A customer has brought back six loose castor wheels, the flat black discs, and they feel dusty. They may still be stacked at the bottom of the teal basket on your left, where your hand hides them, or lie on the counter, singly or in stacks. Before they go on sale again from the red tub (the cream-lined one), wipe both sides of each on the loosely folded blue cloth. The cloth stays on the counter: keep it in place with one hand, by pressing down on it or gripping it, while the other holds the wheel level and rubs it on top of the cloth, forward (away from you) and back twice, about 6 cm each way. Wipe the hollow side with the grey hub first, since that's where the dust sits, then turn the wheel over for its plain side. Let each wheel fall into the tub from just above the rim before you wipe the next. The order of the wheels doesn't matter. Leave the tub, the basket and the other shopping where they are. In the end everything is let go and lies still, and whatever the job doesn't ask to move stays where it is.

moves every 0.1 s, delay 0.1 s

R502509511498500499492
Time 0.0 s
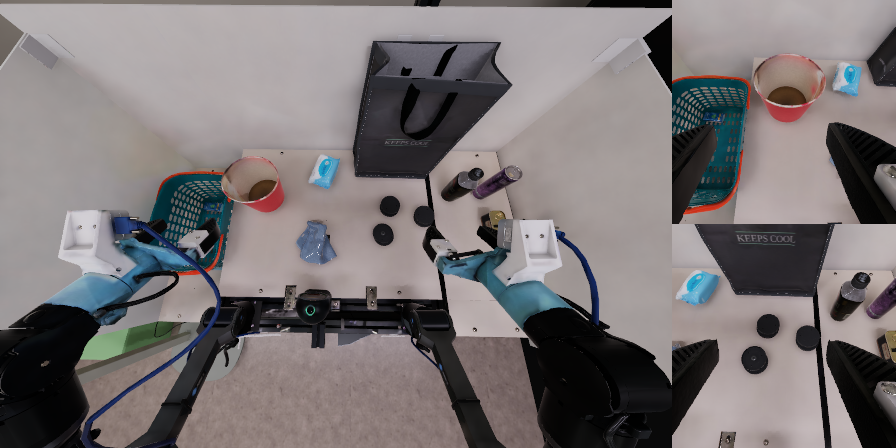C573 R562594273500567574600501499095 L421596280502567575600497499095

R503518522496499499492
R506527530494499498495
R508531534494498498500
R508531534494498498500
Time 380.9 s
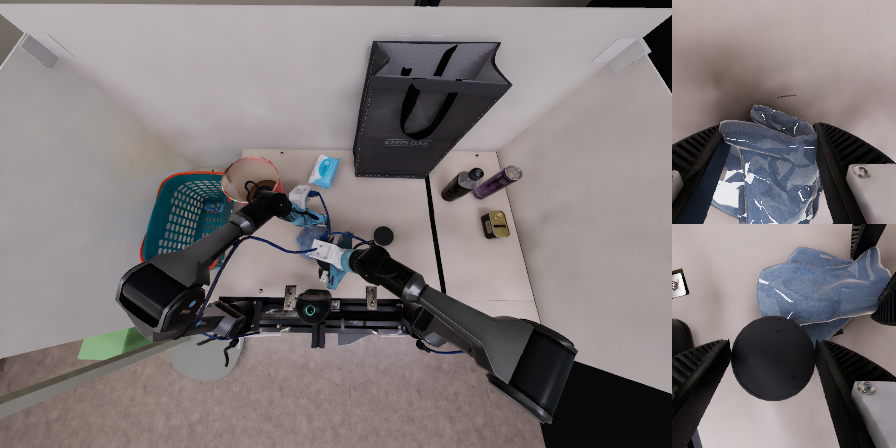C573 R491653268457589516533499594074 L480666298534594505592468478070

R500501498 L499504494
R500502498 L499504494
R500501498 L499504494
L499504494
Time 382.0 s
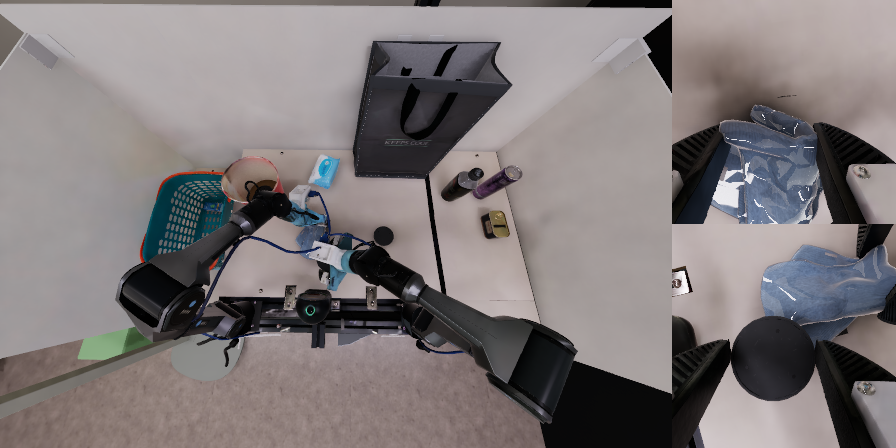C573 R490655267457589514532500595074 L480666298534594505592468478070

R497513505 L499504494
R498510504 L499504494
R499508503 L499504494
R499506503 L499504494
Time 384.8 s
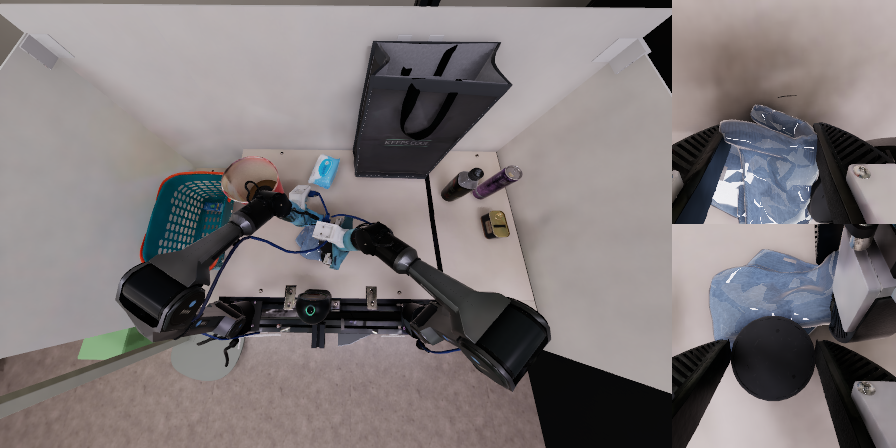C573 R491657281456589514531500595074 L480666298534594505592468479070

R496508479 L499504494
R497509477 L499504494
R499509480 L499504494
R500508484 L499504494
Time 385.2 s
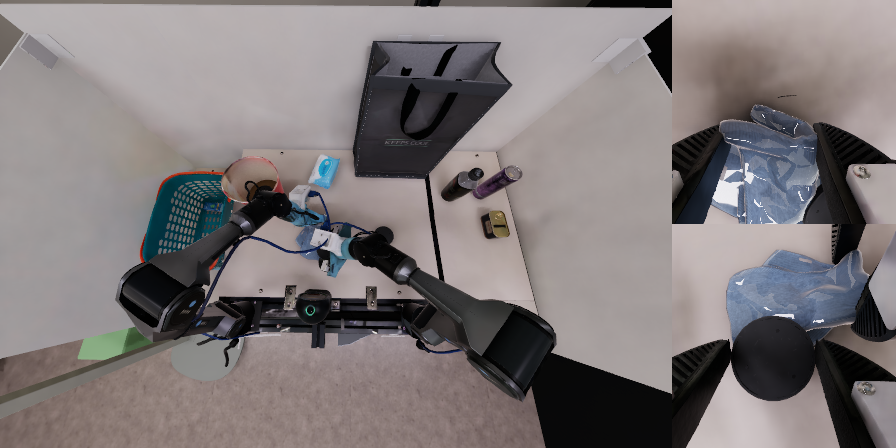C573 R490658274456588515532500595074 L480666297534594505592468478070

R501506491 L499504494
R501505494 L499504494
R501504494 L499504494
R501504491 L499504494
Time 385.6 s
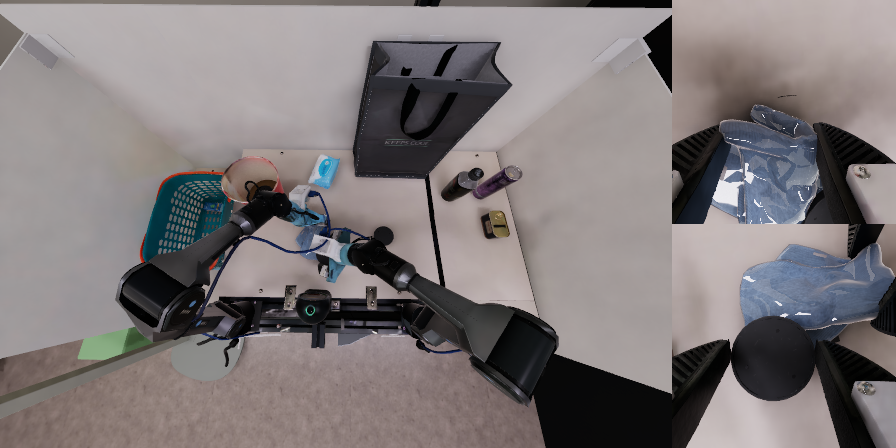C573 R489659271456588515532500595074 L480666297534594505592468478069

R500504490 L499504494
R500504491 L499504494
R501504495 L499504494
R501503499 L499504494
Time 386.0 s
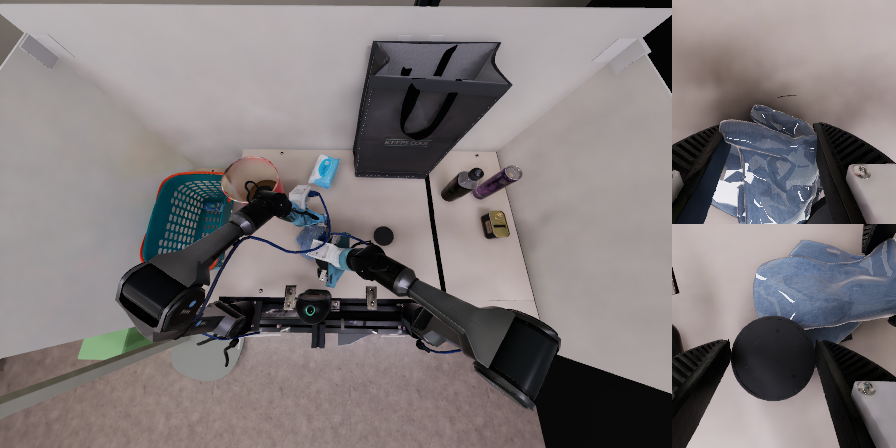C573 R489659268456589514532501595074 L480666297534594505592468479069

R501502502 L499504494
R501501502 L499504494
R501501502 L499504494
R501501502 L499504494
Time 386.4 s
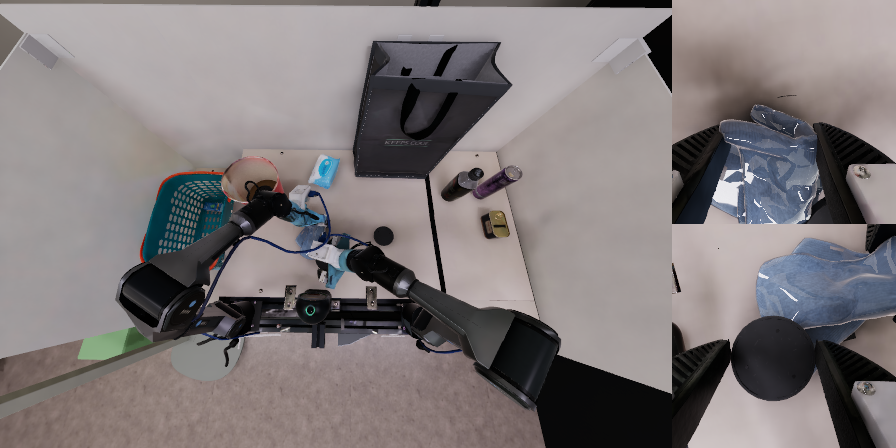C573 R489660268456589514532501595074 L480666297534594505592468479069

R501501502 L499504494
R501501502 L499504494
L499504494
L499504494
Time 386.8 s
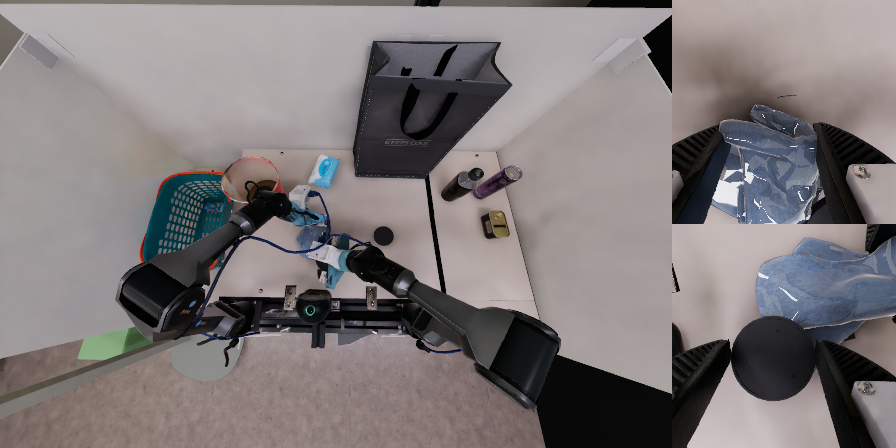C573 R489660268457589515532500595074 L480666297534594505592468479069

L499504494
L499504494
L499504494
R502497500 L499504494
R503494499 L499504494
R502489500 L499504494
R500484500 L499504494
R498484502 L499504494
R495485505 L499504494
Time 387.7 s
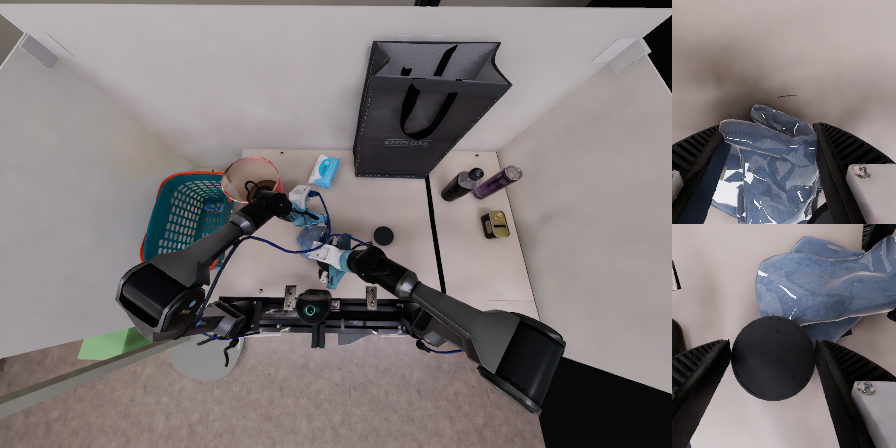C573 R490657268458589515532500595074 L480666297534594505592468479069

R495489504 L499504494
R497492503 L499504494
R498495501 L499504494
R498495501 L499504494
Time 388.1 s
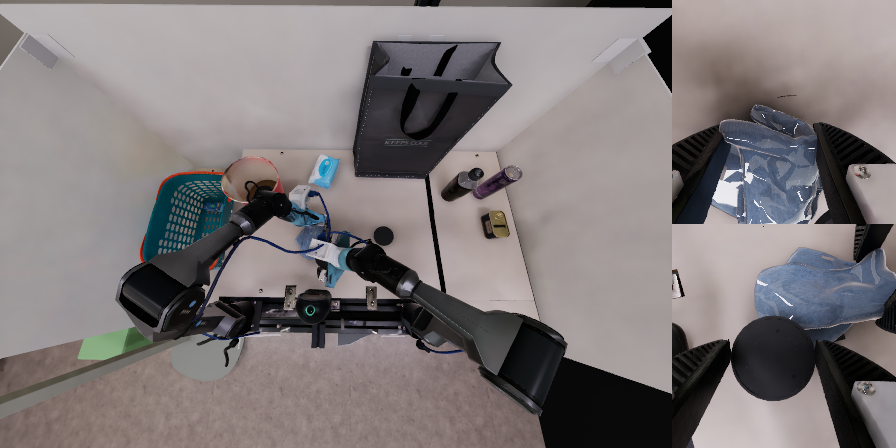C573 R489656269457589515532499595074 L480666297534594505592468479069

R498495501 L499504494
R498495501 L499504494
R499497500 L499504494
R499498500 L499504494
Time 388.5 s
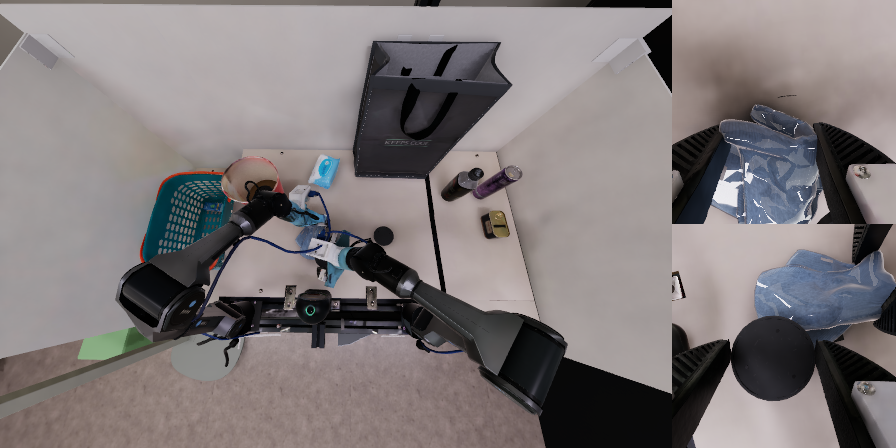C573 R489655269457589515532500595074 L480666297534594505592468479069

L499504494
L499504494
L499504494
L499504494
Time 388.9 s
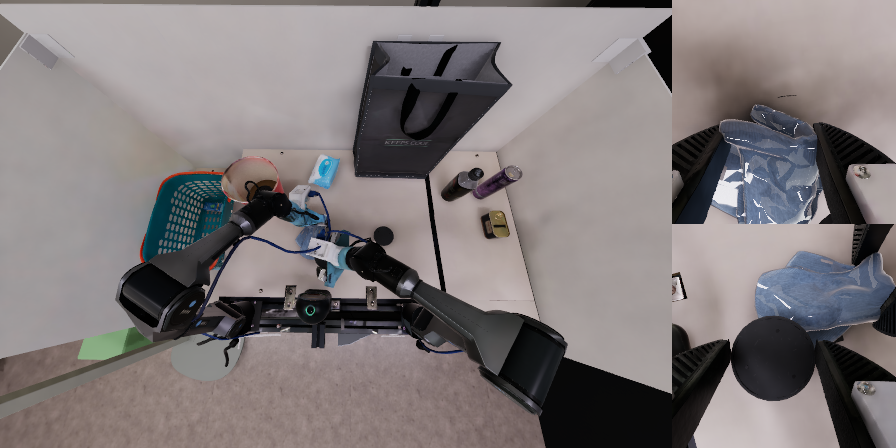C573 R489655269457589515532500595074 L480666297534594505592468479069

L499504494
R500504501 L499504494
R500507501 L499504494
R499508502 L499504494
R499511501 L499504494
R500513501 L499504494
R501512500 L499504494
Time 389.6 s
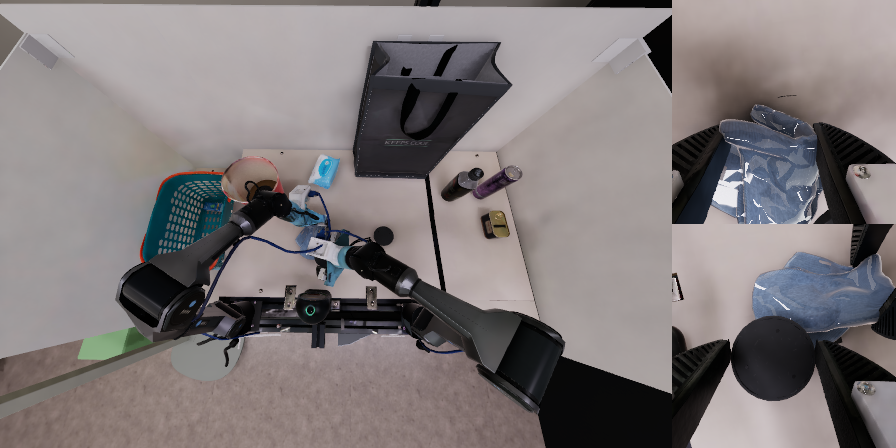C573 R488656270457589515532499595074 L480666297534594505592468479069

R500510500 L499504494
R500509499 L499504494
R500509499 L499504494
R501509499 L499504494
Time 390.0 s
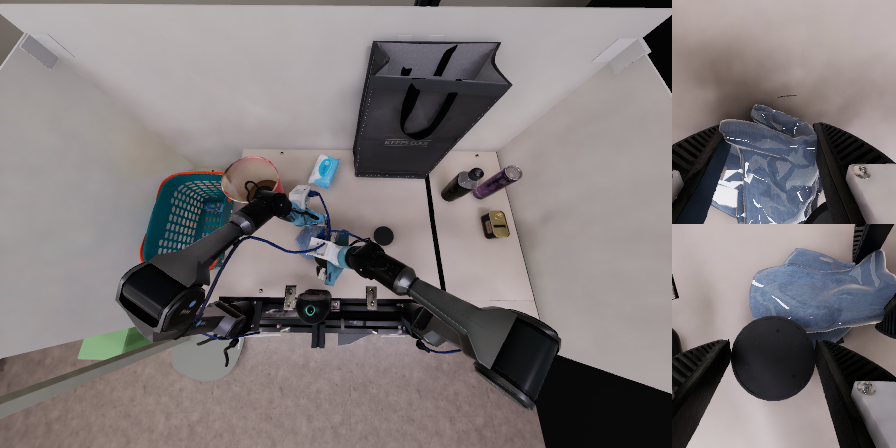C573 R488657270457589515532499595074 L480666297534594505592468479069

R501507498 L499504494
R501506499 L499504494
R501506499 L499504494
R501506499 L499504494
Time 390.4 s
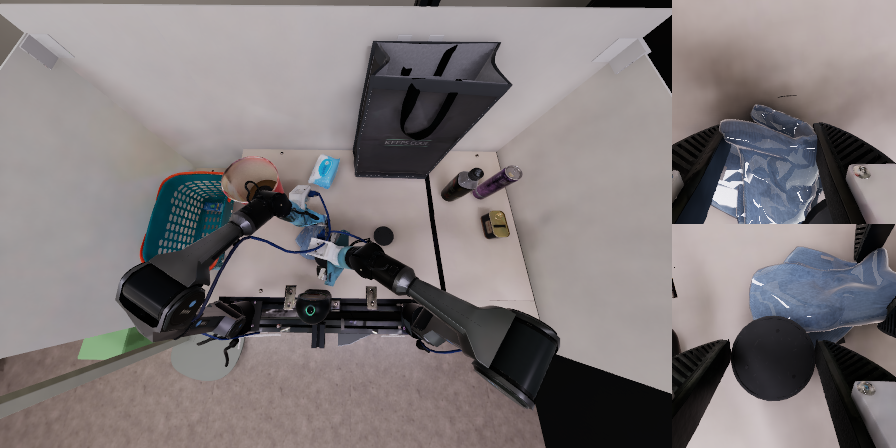C573 R488658270457589515532499595074 L480666297534594505592468479069

R500505499 L499504494
R501503499 L499504494
R501502499 L499504494
R500502499 L499504494
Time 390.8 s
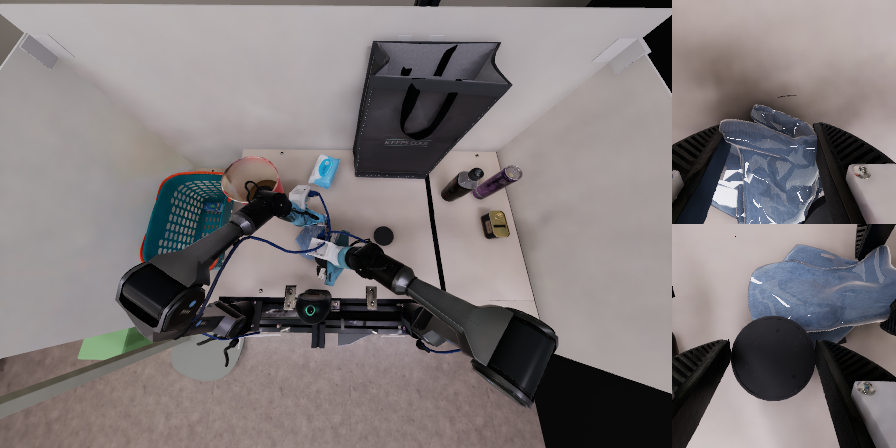C573 R488659270456589515532500595074 L480666297534594505592468479069

R501502499 L499504494
L499504494
L499504494
L499504494
L499504494
R500502499 L499504494
R500504499 L499504494
R502502509 L499504494
R504501518 L499504494
R507497531 L499504494
R509494544 L499504494
